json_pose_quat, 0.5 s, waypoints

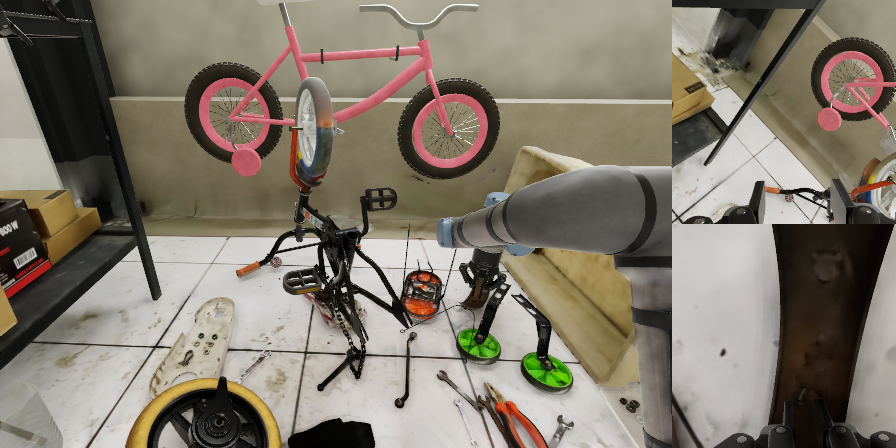R 639 -580 39, 3 0 -100, -62 -79 -2, 17. L 444 283 736, 84 4 -55, 38 -76 52, 48. Camera -127 -11 705, 88 -15 -45, -17 -99 0
{"right": {"position": [0.639, -0.580, 0.039], "rotation": [0.007, -0.945, 0.326, -0.013], "gripper": 0.017}, "left": {"position": [0.444, 0.283, 0.736], "rotation": [0.148, 0.823, 0.310, 0.453], "gripper": 0.048}}

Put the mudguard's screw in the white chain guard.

{"right": {"position": [0.642, -0.580, 0.016], "rotation": [0.007, -0.945, 0.325, -0.013]}}
